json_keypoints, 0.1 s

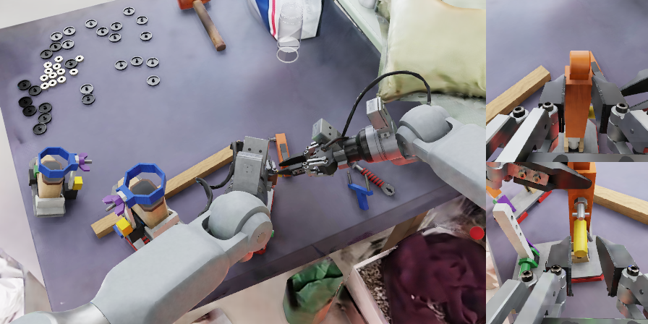R 595 -266 125, 38 79 -48, 80 -54 -26, 24. L 627 -225 159, 68 -48 -55, -58 -82 -1, 23. Camera 107 52 1030, 50 -23 -84, -42 -91 0
{"right": {"points": [549.0, -360.6, 182.9, 577.2, -253.8, 131.0, 612.4, -277.7, 119.8]}, "left": {"points": [544.8, -167.4, 224.9, 614.3, -242.4, 158.5, 639.2, -207.4, 158.9]}}

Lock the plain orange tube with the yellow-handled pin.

{"right": {"points": [544.8, -366.4, 184.7, 572.8, -259.5, 132.8, 608.1, -283.6, 121.3]}, "left": {"points": [545.0, -167.2, 225.1, 618.6, -236.4, 158.7, 635.0, -213.4, 158.9]}}
